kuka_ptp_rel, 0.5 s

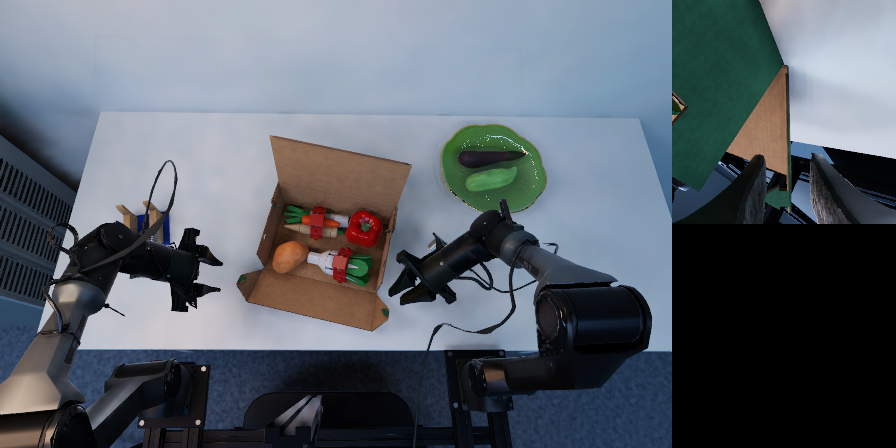R joints 1 93 -36 45 66 -4, 155 -144 74, -33 64 -70, -48 -75 -45, 24. L joints 6 69 -37 -31 63 -64, 184 213 125, 5 -44 -90, -99 6 -9, 39. Camera -2 -2 863, 36 -2 -93, -1 -100 2

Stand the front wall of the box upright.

R: PTP_REL {A1 3.35, A2 -3.71, A3 0.65, A4 -1.80, A5 -2.28, A6 1.84}
R: GRIP(24.6)
L: PTP_REL {A1 -2.51, A2 -0.13, A3 -0.50, A4 2.22, A5 -0.38, A6 4.68}
L: GRIP(40.2)
